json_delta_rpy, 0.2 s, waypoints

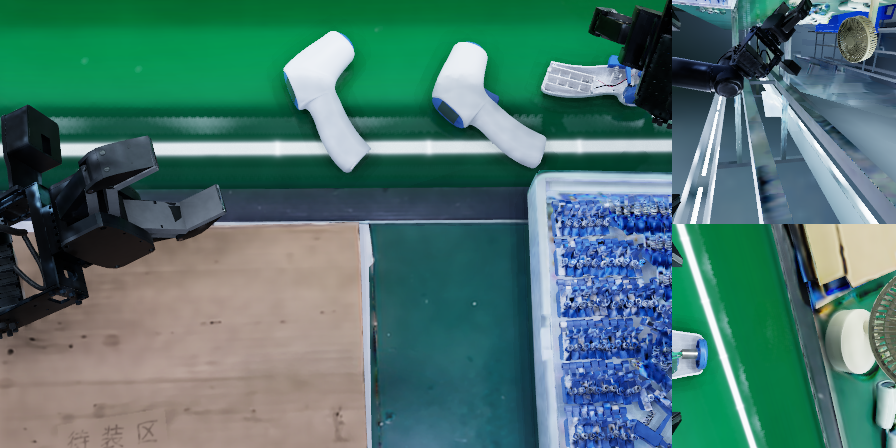R 633 -359 56, 60 -23 -76, -33 -94 3, 97. L 417 88 205, 31 -89 33, -3 34 94, 106. Camera 145 -5 841, 33 -2 -94, -1 -100 1

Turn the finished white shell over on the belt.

{"right": {"position": {"x": -11.0, "y": 21.4, "z": 13.0}, "rotation": {"roll": 0.4, "pitch": -0.5, "yaw": -0.1}, "grip": 1.00}, "left": {"position": {"x": 0.2, "y": -1.0, "z": 0.5}, "rotation": {"roll": 0.1, "pitch": -0.1, "yaw": -0.1}}}
